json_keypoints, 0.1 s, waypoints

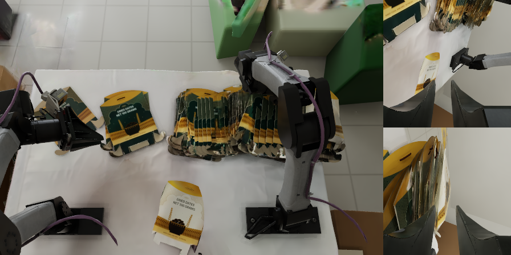R 342 -382 105, 8 -91 -40, -4 -40 91, 27. L 207 206 156, 29 -81 -50, 19 -47 86, 20. Camera -32 -33 898, 34 -2 -94, 0 -100 2
{"right": {"points": [332.2, -272.0, 152.9, 343.1, -372.2, 83.8, 341.2, -391.0, 126.4]}, "left": {"points": [171.8, 303.5, 216.6, 210.7, 196.7, 173.2, 203.2, 215.3, 139.0]}}

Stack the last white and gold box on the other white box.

{"right": {"points": [333.3, -277.7, 149.9, 344.2, -378.0, 80.8, 342.1, -396.7, 123.2]}, "left": {"points": [171.5, 303.0, 216.7, 210.2, 196.0, 173.7, 202.9, 214.6, 139.2]}}
